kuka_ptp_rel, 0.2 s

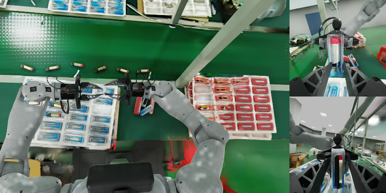R joints -52 -52 22 -76 57 -36 58, 372 55 217, -6 98 20, 99 3 16, 39. L joints 83 -50 -75 -89 -29 -8 -75, 374 82 185, 7 -98 -18, -99 -5 -14, 26. Camera 132 2 971, 26 -14 -95, -4 -99 14

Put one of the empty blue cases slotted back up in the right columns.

R: PTP_REL {A1 -0.14, A2 1.26, A3 0.16, A4 0.38, A5 1.18, A6 -0.64, A7 1.89}
R: GRIP(39.7)
L: GRIP(14.4)
